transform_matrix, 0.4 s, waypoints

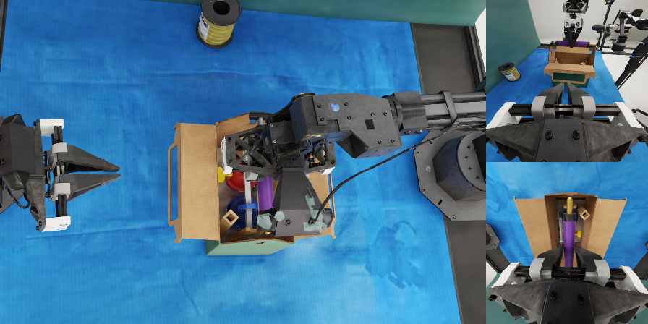R -50 0 216, 0 -1 -100, 0 100 -1, 21. L -50 227 191, 11 -97 -24, -99 -11 0, 1. Camera -249 189 892, 29 -22 -93, -5 -98 21
right matrix: -1.000 -0.002 0.003 -0.050 -0.002 1.000 -0.014 0.000 -0.003 -0.014 -1.000 0.216; gripper: 0.021
left matrix: 0.027 -0.994 0.106 -0.050 -0.238 -0.109 -0.965 0.227 0.971 0.001 -0.239 0.191; gripper: 0.001

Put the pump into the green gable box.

right matrix: -1.000 0.000 0.003 -0.049 -0.001 0.999 -0.037 -0.004 -0.003 -0.037 -0.999 0.186; gripper: 0.000
left matrix: 0.027 -0.994 0.106 -0.050 -0.236 -0.109 -0.965 0.227 0.971 0.001 -0.238 0.191; gripper: 0.002
